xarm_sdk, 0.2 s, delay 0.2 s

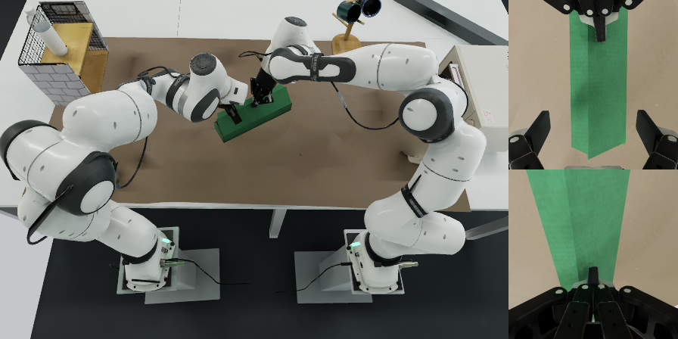R 492 27 109, -20 35 -91, -87 -50 0, 0. L 449 111 129, 24 -13 -96, -85 -50 -15, 88. Camera -203 21 1079, 40 0 -92, 1 -100 0
right.set_servo_cartesian([491.6, 27.2, 108.6, -179.9, 23.9, -60.0])
right.set_gripper_position(0)
left.set_servo_cartesian([449.4, 110.8, 128.7, -171.3, -13.6, -61.8])
left.set_gripper_position(850)

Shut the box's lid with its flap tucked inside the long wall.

right.set_servo_cartesian([488.7, 25.1, 106.6, -180.3, 23.7, -60.1])
left.set_servo_cartesian([446.6, 113.0, 127.0, -171.4, -13.4, -62.0])
left.set_gripper_position(847)
